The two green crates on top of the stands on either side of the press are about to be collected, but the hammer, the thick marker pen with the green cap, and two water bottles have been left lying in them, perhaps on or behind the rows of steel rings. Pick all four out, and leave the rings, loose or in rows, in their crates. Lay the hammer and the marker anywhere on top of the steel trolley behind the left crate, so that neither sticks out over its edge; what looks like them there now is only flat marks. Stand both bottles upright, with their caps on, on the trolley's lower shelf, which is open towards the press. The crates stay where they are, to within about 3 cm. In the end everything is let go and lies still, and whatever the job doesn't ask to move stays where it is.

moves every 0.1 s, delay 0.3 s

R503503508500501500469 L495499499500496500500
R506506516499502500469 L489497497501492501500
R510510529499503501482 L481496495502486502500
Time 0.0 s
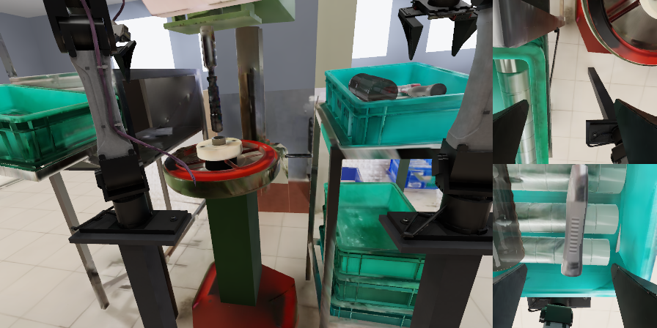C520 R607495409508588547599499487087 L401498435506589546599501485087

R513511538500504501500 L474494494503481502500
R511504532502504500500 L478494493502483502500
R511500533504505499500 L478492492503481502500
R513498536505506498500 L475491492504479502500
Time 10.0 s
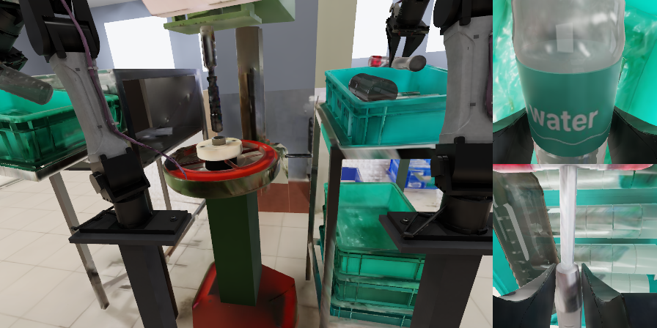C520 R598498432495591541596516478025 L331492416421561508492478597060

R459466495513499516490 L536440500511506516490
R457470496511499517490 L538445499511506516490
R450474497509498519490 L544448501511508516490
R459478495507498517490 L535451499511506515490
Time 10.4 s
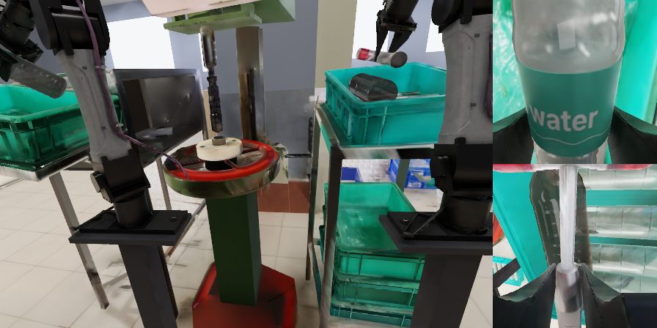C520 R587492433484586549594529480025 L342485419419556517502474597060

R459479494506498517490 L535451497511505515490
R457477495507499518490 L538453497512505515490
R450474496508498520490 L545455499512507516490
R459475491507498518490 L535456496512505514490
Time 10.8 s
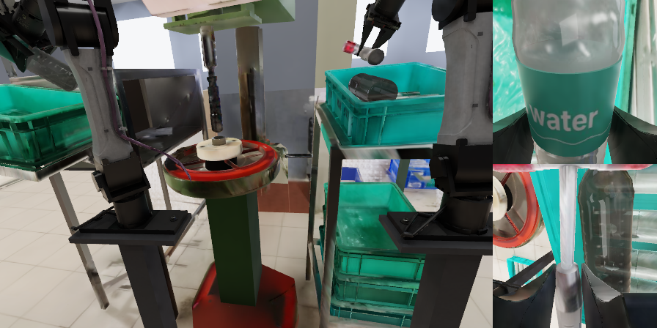C520 R577490435474581553590540482025 L352481423418550527513471595060

R459476490506498518490 L534459493512505515490
R458476492506498519490 L535464495512505515490
R452475494506497521490 L543469497511507515490
R461477490504496518490 L533468495511504513490
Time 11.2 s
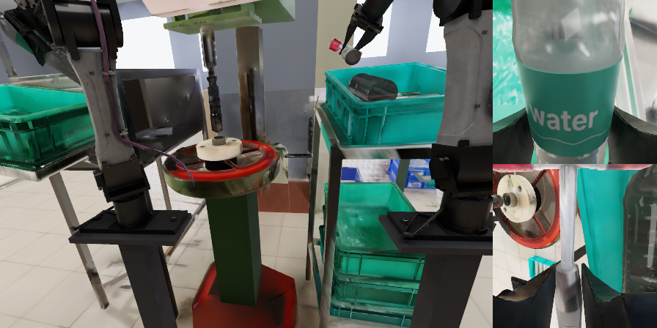C520 R565488438464574557583553485025 L364477427418541538526467591060

R462478489503497518490 L530470493512504513490
R460478491504497519490 L531474494512504514490
R454478492505496521490 L539479496512506515490
R465479487503496518490 L528476493511503512490
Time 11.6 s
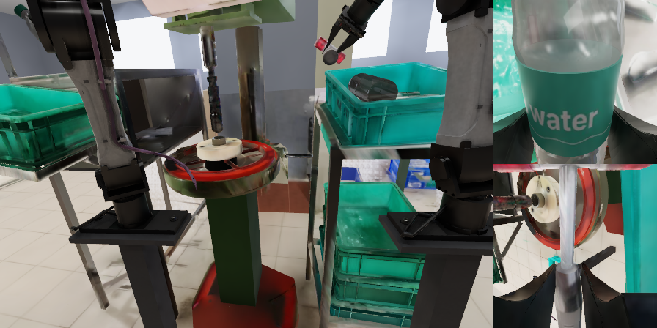C520 R554487440455567558577563487025 L376478431419534548538467586060

R466480487501496518490 L524478493511502511490
R466479490503496519490 L524480495512503512490
R459477492504496521490 L533485499512506512490
R467479486502495518490 L524483495509504510490
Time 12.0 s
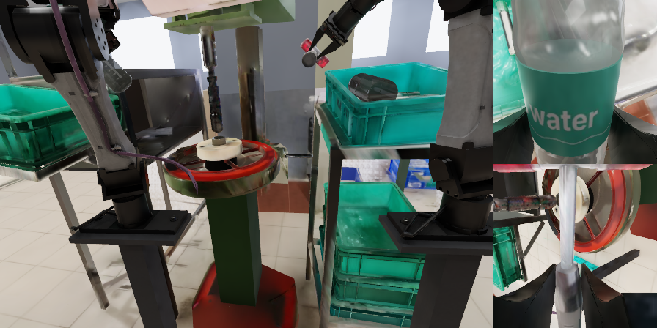C520 R543488443446559559568573489025 L387480435422524558550468580060

R468479485501495518490 L521485497509503510490
R466478489502496519490 L521486500511503510490
R461478491503496521490 L528490503511506511490
R471479486501495517490 L519487498508503508490
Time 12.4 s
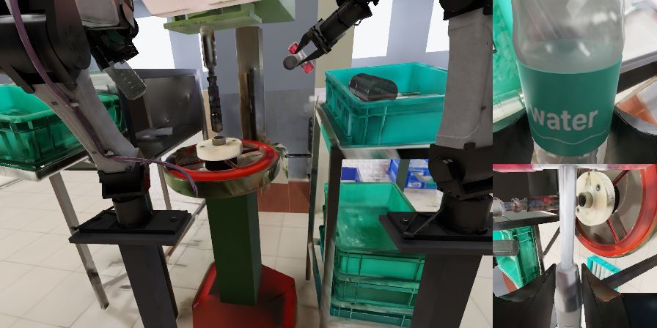C520 R533489445437550560557582490025 L398484439427515567561471574060

R470482487499495518490 L516489501508503508490
R467482492501495520490 L515488506510504508490
R464483494501495520490 L518492510510506508490
R460493493497494520490 L517501517506507510490
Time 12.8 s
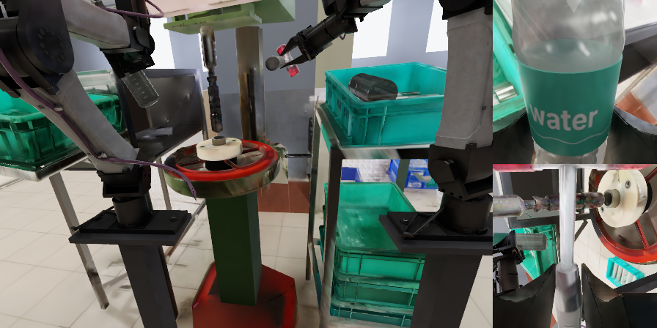C520 R522489447430540560544589493025 L406489444432506573570475567060

R458501497495495520490 L517504523506508510490
R462505499494495518490 L515501523505508510490
R465506499494496517490 L516500526505510511490
R468502500495497517490 L516497530507511511490
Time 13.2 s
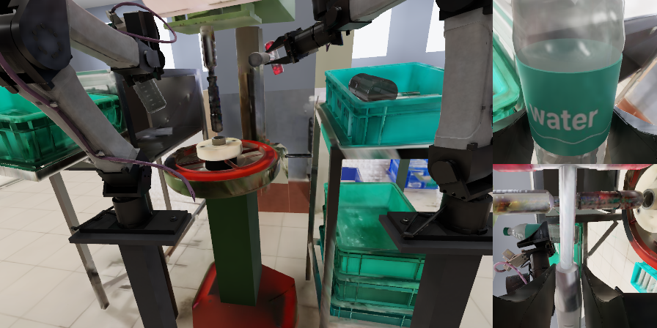C520 R510486447422522559527596499025 L411494450436496576575476562060

R470499501496498517490 L516496532507512511490
R475498500496498514490 L515497535505512512490
R481498500496499512490 L514495537506512513490
R486497500498499510490 L511491539507511514490
